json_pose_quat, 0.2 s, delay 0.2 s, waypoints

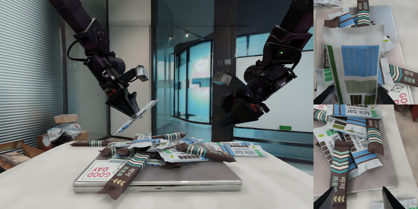R 356 -177 117, 13 74 -66, 99 -7 11, 57. L 355 52 134, -12 -62 -77, -99 11 7, 50. Camera -34 -11 181, 100 1 -5, 1 -100 0
{"right": {"position": [0.356, -0.177, 0.117], "rotation": [0.243, -0.651, -0.635, -0.337], "gripper": 0.057}, "left": {"position": [0.355, 0.052, 0.134], "rotation": [0.270, 0.637, -0.694, 0.201], "gripper": 0.050}}

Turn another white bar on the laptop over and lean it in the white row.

{"right": {"position": [0.325, -0.088, 0.157], "rotation": [0.457, -0.542, -0.529, -0.467], "gripper": 0.055}, "left": {"position": [0.341, 0.032, 0.179], "rotation": [0.426, 0.554, -0.584, 0.412], "gripper": 0.007}}
